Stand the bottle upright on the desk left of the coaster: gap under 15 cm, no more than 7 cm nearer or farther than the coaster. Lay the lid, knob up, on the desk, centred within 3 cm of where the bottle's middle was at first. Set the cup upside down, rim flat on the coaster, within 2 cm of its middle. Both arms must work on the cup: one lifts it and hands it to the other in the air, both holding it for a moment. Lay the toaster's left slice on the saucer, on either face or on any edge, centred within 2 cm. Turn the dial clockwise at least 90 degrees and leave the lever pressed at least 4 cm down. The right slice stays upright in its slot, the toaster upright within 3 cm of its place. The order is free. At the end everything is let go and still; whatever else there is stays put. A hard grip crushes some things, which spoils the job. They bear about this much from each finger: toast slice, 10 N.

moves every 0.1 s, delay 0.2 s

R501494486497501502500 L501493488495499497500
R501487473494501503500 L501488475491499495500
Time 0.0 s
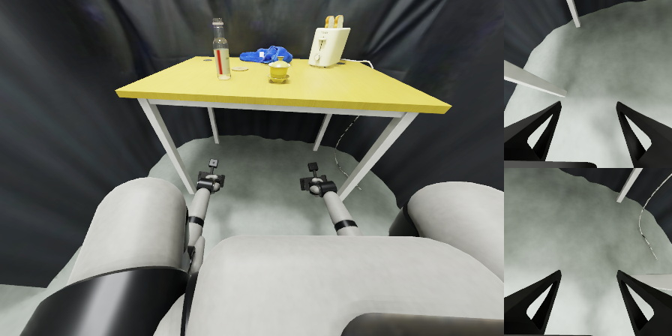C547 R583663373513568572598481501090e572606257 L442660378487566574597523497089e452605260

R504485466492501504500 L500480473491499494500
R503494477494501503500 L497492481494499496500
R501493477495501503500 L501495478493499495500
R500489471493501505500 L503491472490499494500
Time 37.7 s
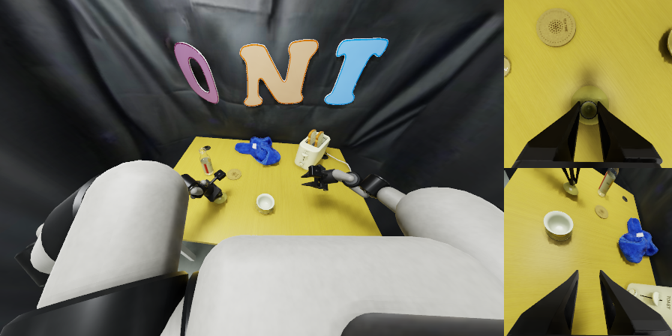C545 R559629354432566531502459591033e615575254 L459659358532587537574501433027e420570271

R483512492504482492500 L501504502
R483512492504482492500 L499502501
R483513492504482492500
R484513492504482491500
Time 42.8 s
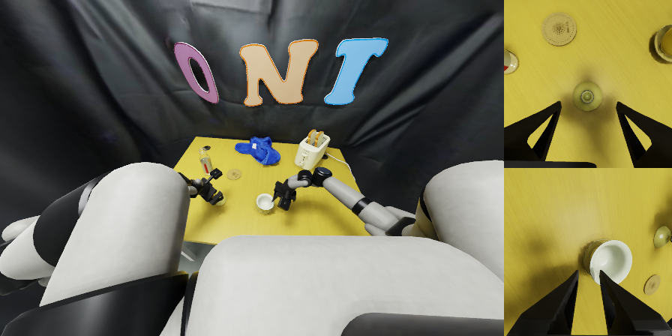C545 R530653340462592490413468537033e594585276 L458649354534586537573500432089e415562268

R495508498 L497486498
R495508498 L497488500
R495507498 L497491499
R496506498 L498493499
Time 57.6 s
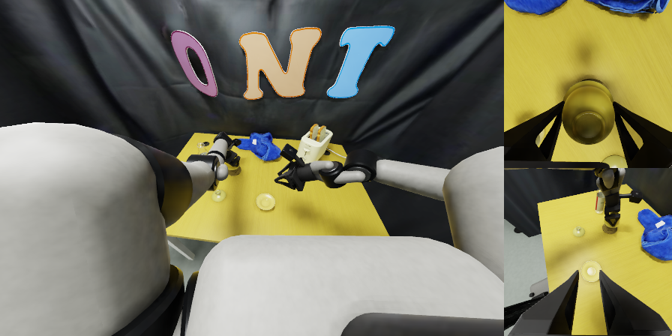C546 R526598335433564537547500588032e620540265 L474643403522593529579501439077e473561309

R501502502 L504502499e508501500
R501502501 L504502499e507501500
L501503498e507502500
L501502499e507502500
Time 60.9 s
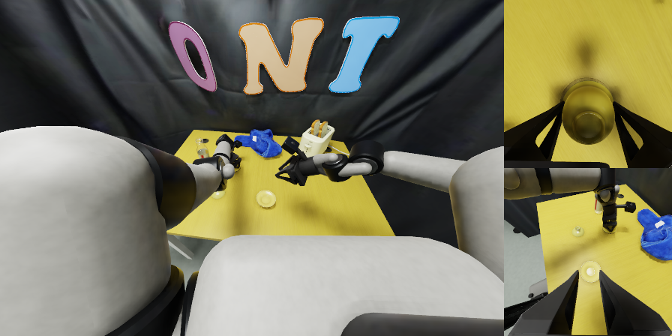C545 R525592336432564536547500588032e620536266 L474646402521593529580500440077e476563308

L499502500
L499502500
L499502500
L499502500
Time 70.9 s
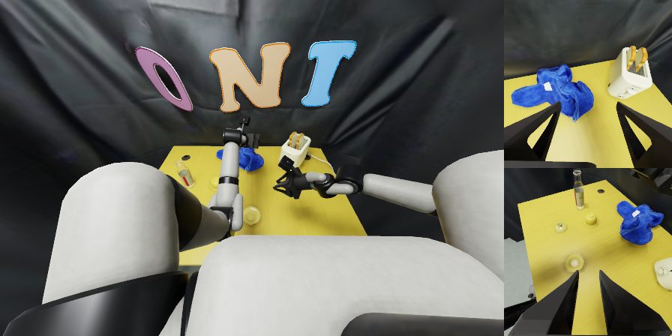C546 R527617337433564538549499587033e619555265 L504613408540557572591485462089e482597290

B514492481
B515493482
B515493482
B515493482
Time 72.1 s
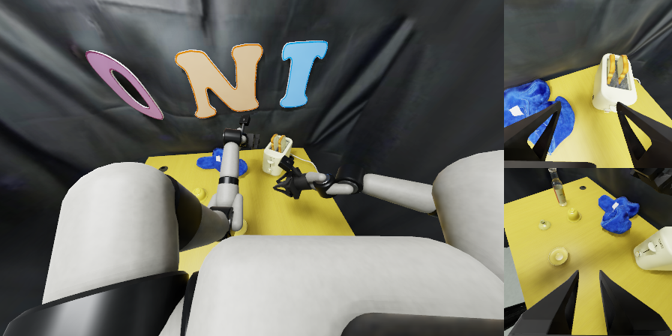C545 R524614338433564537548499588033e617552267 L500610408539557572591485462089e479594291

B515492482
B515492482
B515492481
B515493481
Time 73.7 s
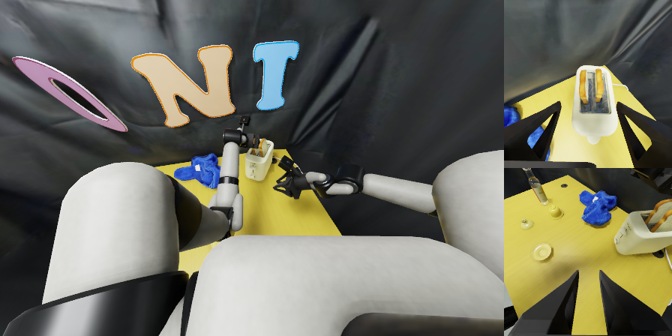C546 R524614340432564536547499588033e618553271 L500610411538557573592485464089e480594293

L500499501500500500460
L500500500500500500478
L500500500500500500494
hold
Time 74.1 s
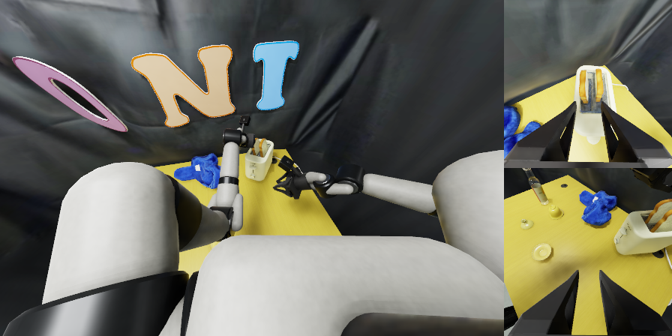C546 R524614340432564536547499588033e618553271 L500610411538557573592485464033e480594293

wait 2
L499510509499500498500
L498522519499500495500
L499527520498500494500
L508516519499501496500
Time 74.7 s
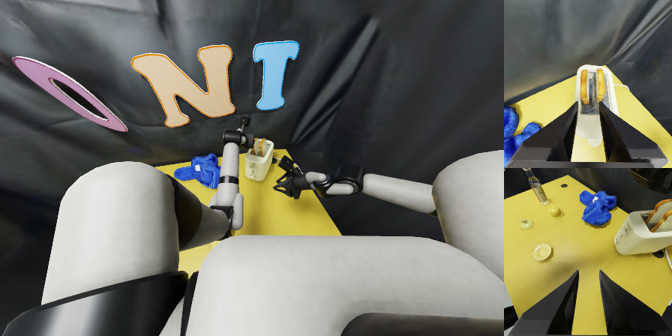C546 R524614340432564536547499588033e618553271 L499616414539557572592482465033e481592295

L514505520
L513502518
L506499511
L504501508
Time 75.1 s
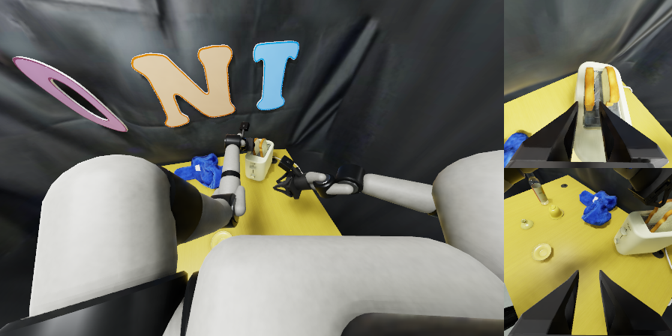C546 R524614340432564536547499588033e618553271 L502623420542557571591478464033e483587300

L504503509
L505503509
L504500508
L503499508
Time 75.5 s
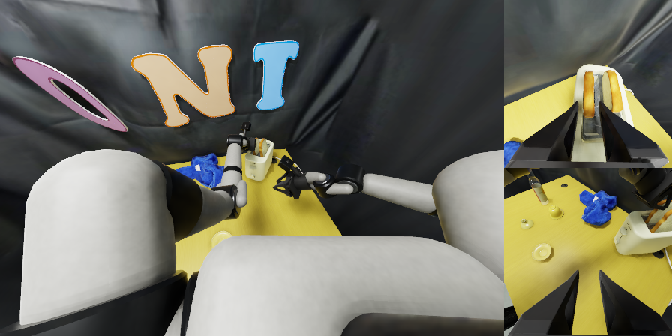C546 R524614340432564536547499588033e618553271 L503625423542557571591478464033e484583303

L503500507
L504501507
L503500506
L502497504
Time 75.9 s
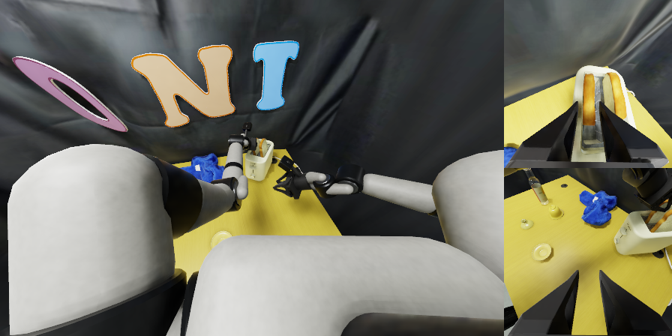C546 R524614340432564536547499588033e618553271 L505627425542557571591478464033e484579306

L501496503
L500498502
hold
L500498501
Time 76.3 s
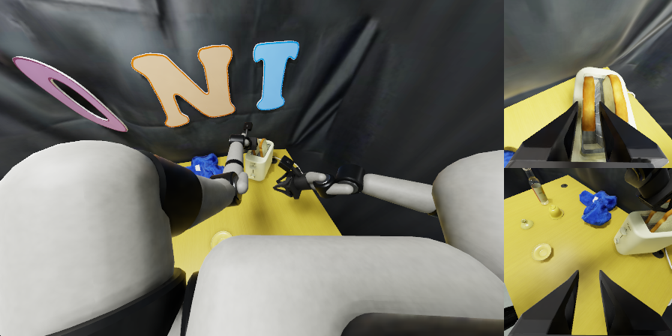C546 R524614340432564536547499588033e618553271 L505627426542557571591478464033e484576307

L500497501
L500497501
L500498500
hold
hold
L500497501
L501498500
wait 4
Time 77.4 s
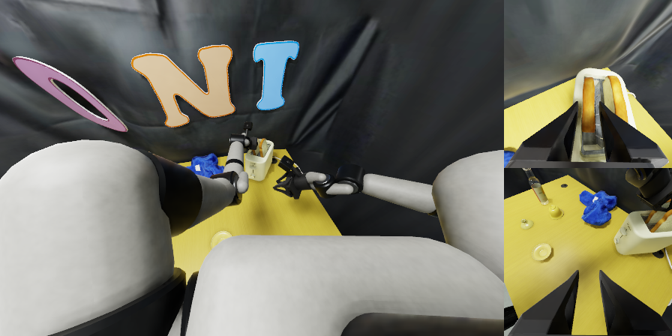C546 R524614340432564536547499588033e618553271 L505626427542556571591478464033e484576307

L500499500500500500495
L500499500500500500495
L500499500500500500495
L500499500500500500495
L500499500500500500495
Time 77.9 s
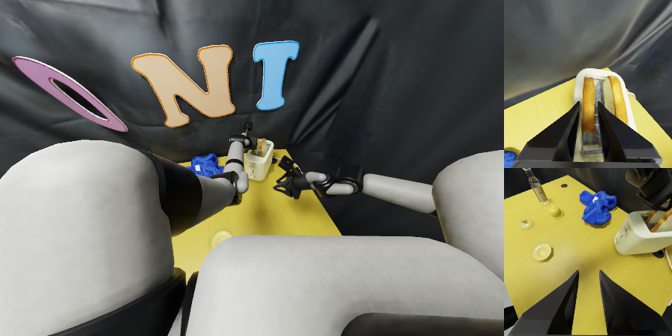C546 R524614340432564536547499588033e618553271 L505626427542556571591478464027e484576307

L500499500500500500495
L500499500500500500495
L500500500500500500495
L500499500500500500495
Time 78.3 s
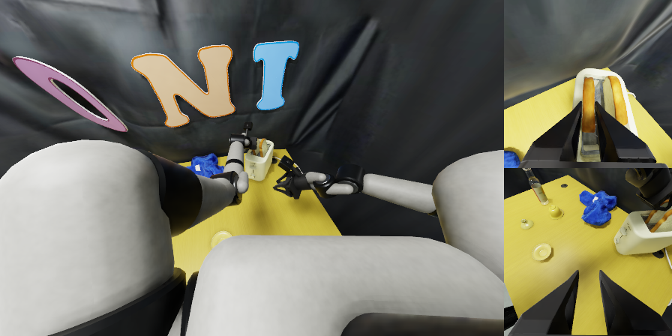C546 R524614340432564536547499588033e618553271 L505626427542556571591478464019e484576307

hold
hold
hold
hold
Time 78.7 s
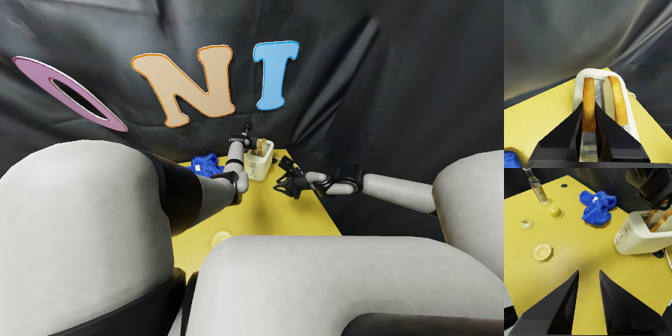C546 R524614340432564536547499588033e618553271 L505626427542556571591478464015e484576307

L496483501
L493466502
L492456504
L492455504
L489468489499501496500
L487476476498501492500
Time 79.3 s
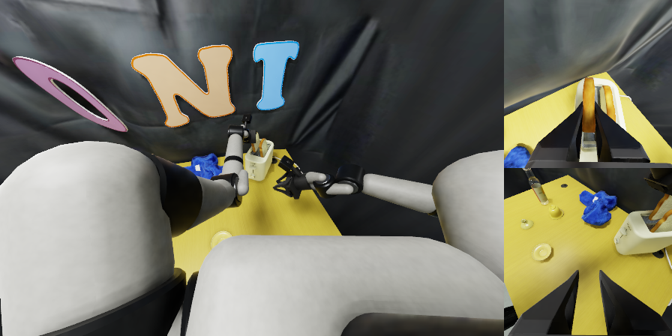C546 R524614340432564536547499588033e618553271 L503613428541556572591479464015e484578306

L488492476497500493500
L489509471495501492500
L493508465496502490500
L489503463498501489500
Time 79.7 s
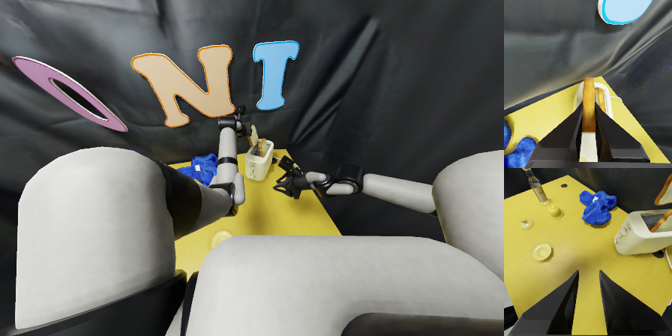C546 R524614340432564536547499588033e618553271 L499605420547553570588469464015e482585301

L493504474498501493500
L493507473496501493500
L492504467496502490500
L489498464498501489500
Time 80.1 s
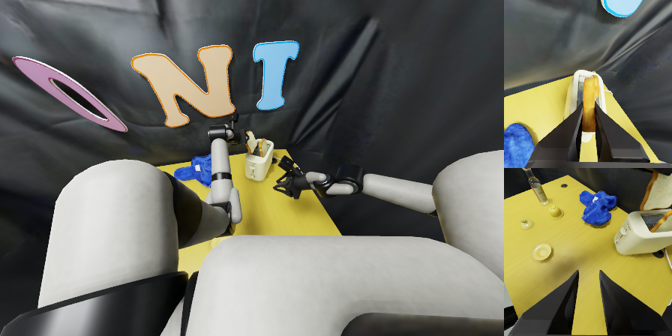C546 R524614340432564536547499588033e618553271 L495607408553550569584458465015e480594293

L491506474497500493500
L493510473496501493500
L493507468496502491500
L488504464496501491500
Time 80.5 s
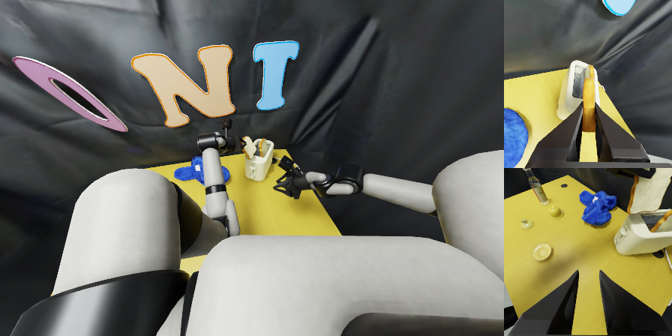C546 R524614340432564536547499588033e618553271 L492607397560545567578447466015e478600286

L493508474496501494500
L494510474495501495500
L493510469494502494500
L489510465494501493500
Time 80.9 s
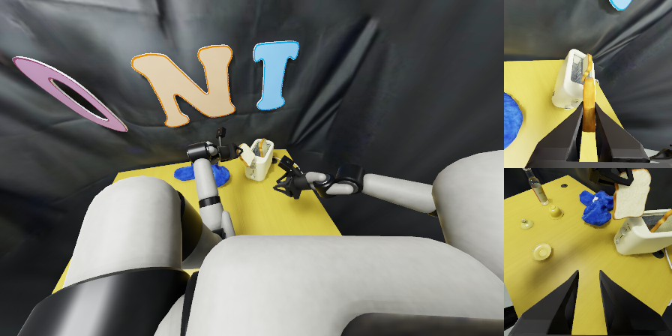C546 R524614340432564536547499588033e618553271 L489610386564542564572439468015e477604279

L493511475495501495500
L495512475495501496500
L494512470494502495500
L490513466493501495500
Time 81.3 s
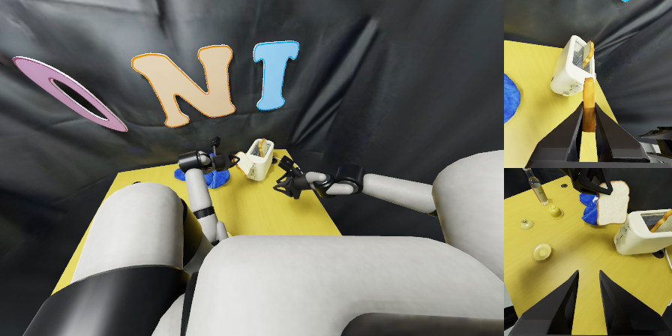C546 R524614340432564536547499588033e618553271 L485615376567542561568432472015e475608272

L494514475493501497500
L495512475494501496500
L494511471494502495500
L488517466492501497500
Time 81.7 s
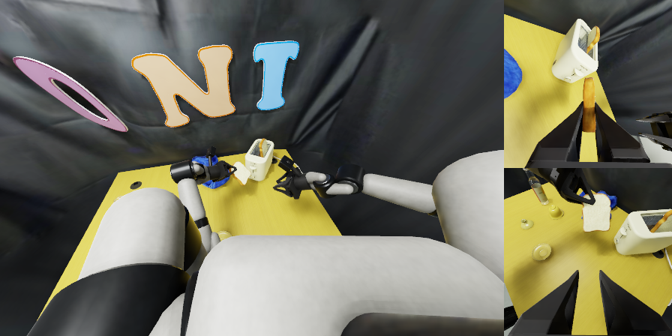C546 R524614340432564536547499588033e618553270 L482619366571542557563426477015e471610265

L492516474493501498500
L493516475493501497500
L492516470492501496500
L489519465491501496500
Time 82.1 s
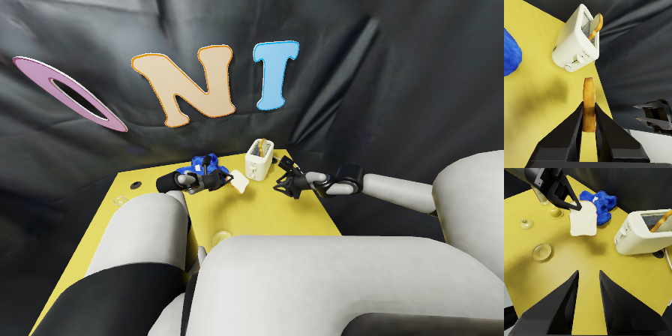C546 R524614340432564536547499588033e618553271 L479623356573543554559422482015e465611256

L493517474493501497500
L493515475493501497500
L492514471493502496500
L489518466491501496500
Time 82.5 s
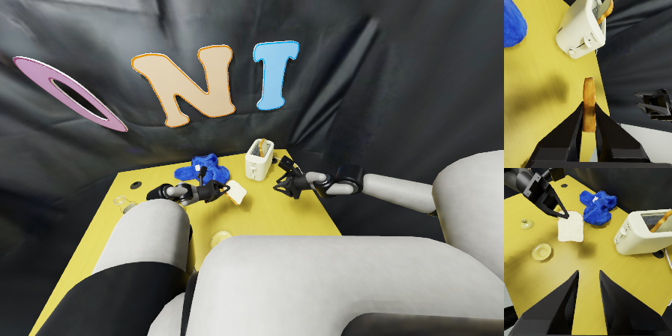C546 R524614340432564536547499588033e618553271 L476629345575543550555417488015e460611248

L494516473493501496500
L494514474493501497500
L492514470493501496500
L490515466492501495500
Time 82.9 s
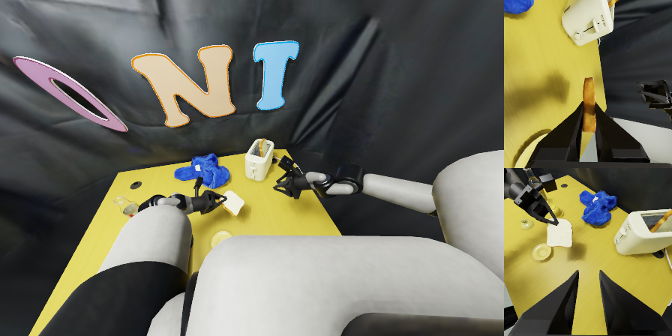C546 R524614340432564536547499588033e618553271 L472636335577545545552415496015e456609241

L494513474493501496500e481489480
L494512475494502496500e478487480
L491515471493502497500
L490516468493501496500
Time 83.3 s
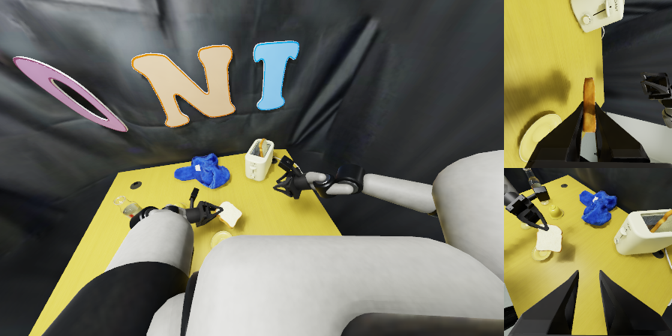C546 R524614340432564536547499588033e618553271 L469640325580544541547412502015e451607233

L493513475494500497500
L494509480495501497500e480484486
L495506483496501497500e478483488
L493509482495501499500
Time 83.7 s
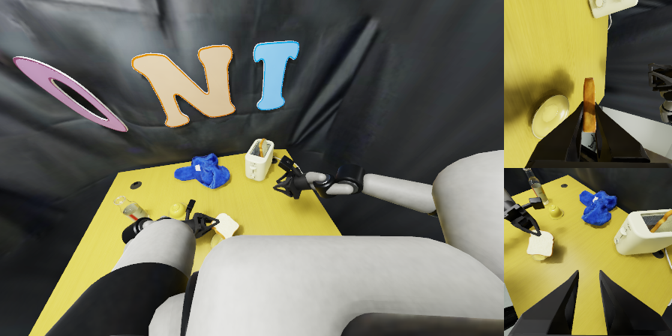C546 R524614340432564536547499588033e618553271 L466646315583542537542410508015e445603227

L497508483496501498500
L498504488497500497500
L497502491e486487495
L498502492498500498500e485486495
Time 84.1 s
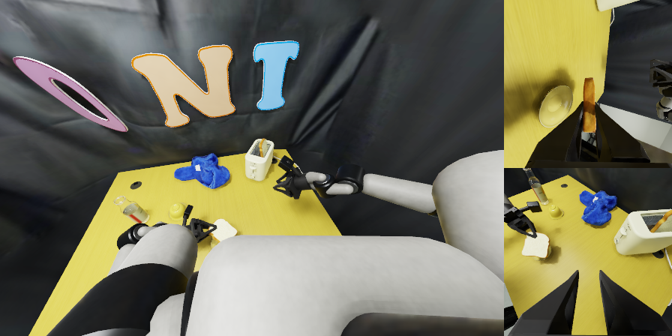C546 R524614340432564536547499588033e618553271 L464649310583543534542410512015e439598224

L497504490497501499500
L499504491497501499500
L499502492
L500501494
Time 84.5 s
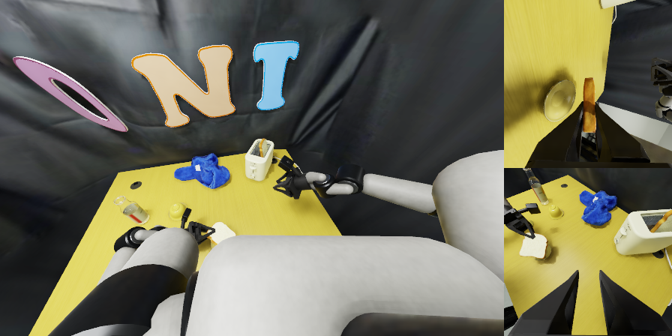C546 R524614340432564536547499588033e618553271 L463650307584543533541410514015e436595222

L500500496e493492499
Le493493500
L500499498
hold
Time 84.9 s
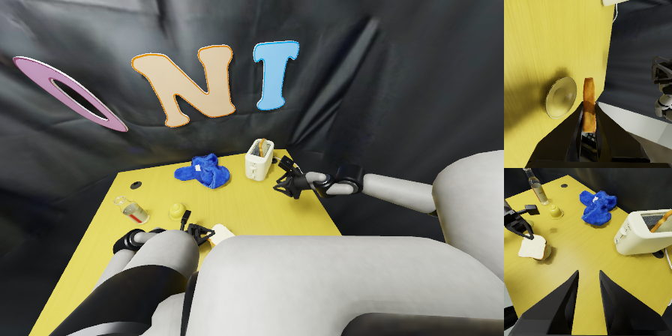C546 R524614340432564536547499588033e618553271 L463650306584543533540410514015e435594222

hold
hold
hold
hold
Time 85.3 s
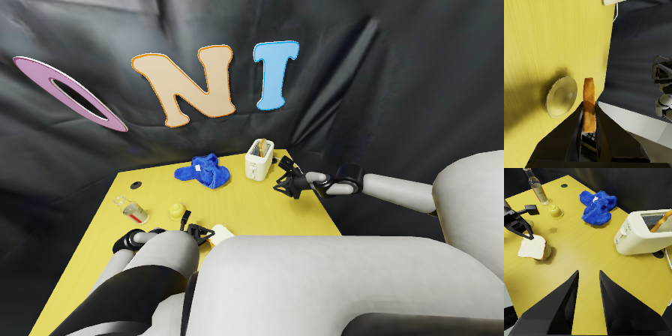C546 R524614340432564536547499588033e618553271 L463651306584543533541410515015e434594222

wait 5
L501506501
L501512502
L500513502
L498505503
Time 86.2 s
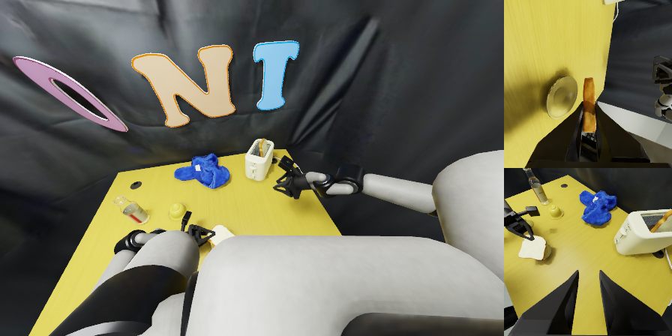C546 R524614340432564536547499588033e618553271 L464654305585542532539409516015e434593222

L499502504
L500504504
L500506503
L499505503
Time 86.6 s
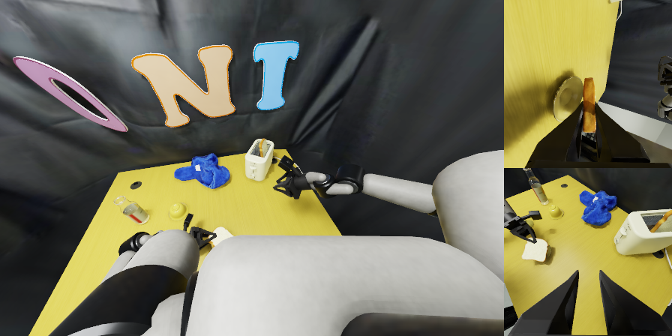C546 R524614340432564536547499588033e618553271 L464657305585542532539409516015e433593223

L499505503
L499505503
L498503502
L498500502
